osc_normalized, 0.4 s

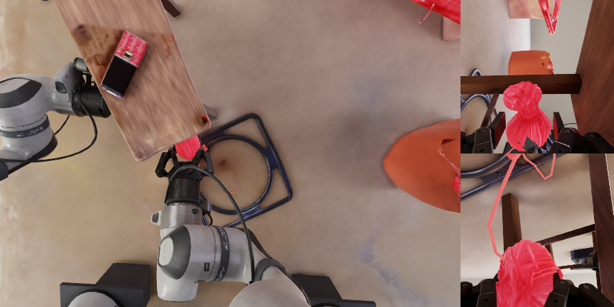R 479 81 180, 82 8 -57, -6 100 5, 54. L 554 167 193, -10 -99 1, 0 1 100, 61. Camera 541 -42 828, -13 2 -99, 5 -100 -2

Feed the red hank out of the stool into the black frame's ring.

[-0.287, -0.106, -0.050, -0.006, 0.014, 0.004, 0.69, -0.035, 0.265, -0.016, 0.002, -0.004, 0.144, -0.35]
